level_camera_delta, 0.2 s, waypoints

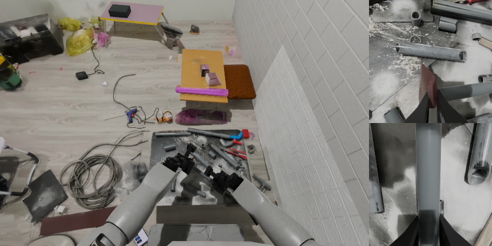R 156 1023 225, -34 91 23, 55 0 83, 21. L 28 949 313, 43 83 36, 78 -13 -61, 9. Base. Camera 1083, 0 86 50, 100 0 0

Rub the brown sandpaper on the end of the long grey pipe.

R500500499500501499479 L481523473498499502491 B500500500
